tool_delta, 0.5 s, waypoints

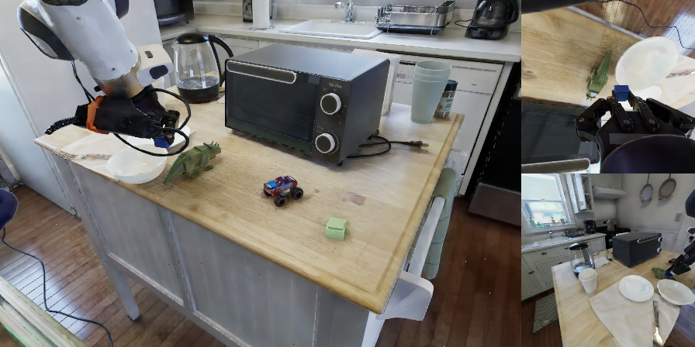R -232 324 652, 9 89 45, -96 -4 29, 31. Camera 412, -2 55 84, 100 4 0

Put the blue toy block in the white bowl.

R526550515504500496469
